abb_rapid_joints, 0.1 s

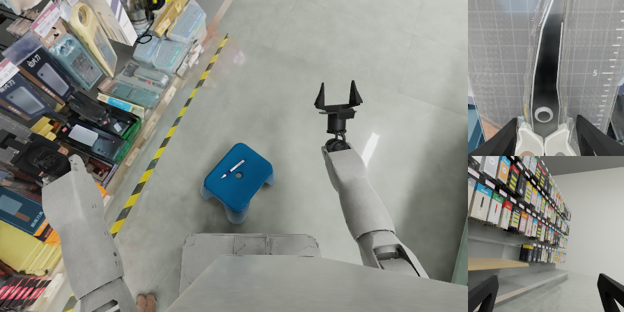R joints -3 -13 8 66 0 54 -8, 642 -272 526, 84 8 54, 0 -99 15, 89. L joints -11 8 31 -96 23 15 -38, 417 693 516, 39 87 -30, 91 -40 0, 52. Torso joints -614. Base. Camera 164 61 1156, 34 0 -94, 1 -100 0
T_ROB_R: MoveAbsJ [-3.2,-12.5,7.8,65.9,-0.4,54.4,-8.2], vmax, fine, tool0;
T_ROB_R: g_MoveTo 89.0;
T_ROB_L: MoveAbsJ [-10.6,8.0,30.9,-96.4,22.9,14.9,-38.2], vmax, fine, tool0;
T_ROB_L: g_MoveTo 51.5;
Set_torso [-614.2];
Set_base [0.0,0.0,0.0];

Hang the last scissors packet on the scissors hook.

T_ROB_L: MoveAbsJ [-9.9,8.5,31.7,-96.5,22.9,15.5,-37.8], vmax, fine, tool0;
T_ROB_L: g_MoveTo 35.8;
Set_base [0.0,-0.1,0.0];
